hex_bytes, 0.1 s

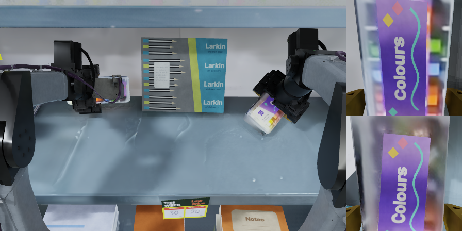R 262 445 655, -2 77 64, 74 43 -51, 74. L -215 456 734, 13 56 82, 5 82 -57, 74. Camera 510, 0 60 80, 100 0 0

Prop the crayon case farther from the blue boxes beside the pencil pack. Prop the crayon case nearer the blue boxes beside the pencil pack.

8257D082F84C856951A598018138177F4802804A43
